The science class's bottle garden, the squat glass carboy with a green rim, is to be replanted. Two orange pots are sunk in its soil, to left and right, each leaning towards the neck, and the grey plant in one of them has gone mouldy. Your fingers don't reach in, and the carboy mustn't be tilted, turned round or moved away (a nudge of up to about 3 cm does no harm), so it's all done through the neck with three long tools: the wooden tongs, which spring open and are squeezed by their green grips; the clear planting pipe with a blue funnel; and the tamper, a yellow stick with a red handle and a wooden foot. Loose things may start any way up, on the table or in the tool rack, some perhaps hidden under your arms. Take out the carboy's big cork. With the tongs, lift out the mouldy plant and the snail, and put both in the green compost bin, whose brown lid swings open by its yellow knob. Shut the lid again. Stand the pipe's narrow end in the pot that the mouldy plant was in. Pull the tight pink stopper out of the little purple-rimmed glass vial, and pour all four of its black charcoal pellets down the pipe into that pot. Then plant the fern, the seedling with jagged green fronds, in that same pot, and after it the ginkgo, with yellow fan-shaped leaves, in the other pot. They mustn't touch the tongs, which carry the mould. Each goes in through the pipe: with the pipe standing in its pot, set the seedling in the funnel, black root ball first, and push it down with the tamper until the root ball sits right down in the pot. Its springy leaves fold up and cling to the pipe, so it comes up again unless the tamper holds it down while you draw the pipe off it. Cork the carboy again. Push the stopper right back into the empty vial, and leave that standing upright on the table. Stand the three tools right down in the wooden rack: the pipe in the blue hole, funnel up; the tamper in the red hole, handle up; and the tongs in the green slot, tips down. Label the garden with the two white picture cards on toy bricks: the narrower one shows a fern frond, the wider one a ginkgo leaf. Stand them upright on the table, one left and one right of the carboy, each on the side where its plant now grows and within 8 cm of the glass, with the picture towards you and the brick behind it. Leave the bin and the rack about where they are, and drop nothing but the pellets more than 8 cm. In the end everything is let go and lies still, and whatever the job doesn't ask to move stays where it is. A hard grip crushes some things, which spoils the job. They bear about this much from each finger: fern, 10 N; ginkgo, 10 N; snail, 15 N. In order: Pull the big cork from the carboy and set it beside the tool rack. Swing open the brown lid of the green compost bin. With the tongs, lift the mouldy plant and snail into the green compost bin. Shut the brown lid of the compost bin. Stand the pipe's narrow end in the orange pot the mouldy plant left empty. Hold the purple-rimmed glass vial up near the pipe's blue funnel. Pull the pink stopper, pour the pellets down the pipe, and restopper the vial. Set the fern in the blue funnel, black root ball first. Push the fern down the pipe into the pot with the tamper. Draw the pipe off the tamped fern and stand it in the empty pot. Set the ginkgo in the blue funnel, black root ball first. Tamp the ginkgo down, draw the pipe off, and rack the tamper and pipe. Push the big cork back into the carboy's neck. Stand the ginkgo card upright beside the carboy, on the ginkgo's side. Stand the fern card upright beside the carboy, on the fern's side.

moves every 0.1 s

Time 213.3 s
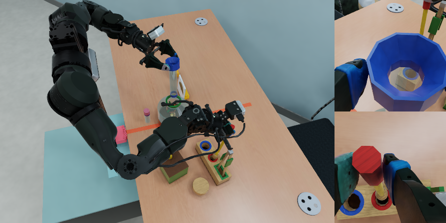C555 R556668349569568524533500406016e479634303 L508649404580521444445490417052e423635463

R485513495500500500490
R486513494500500501490
R486513494500500501490
R485514495500501501490
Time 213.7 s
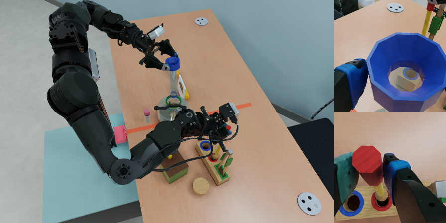C555 R552668348574563526533500406016e475634299 L508649404580521444445490417052e423635463

R488514496
R491514496499500504490
R492513497498500505490
R492514497498500505490
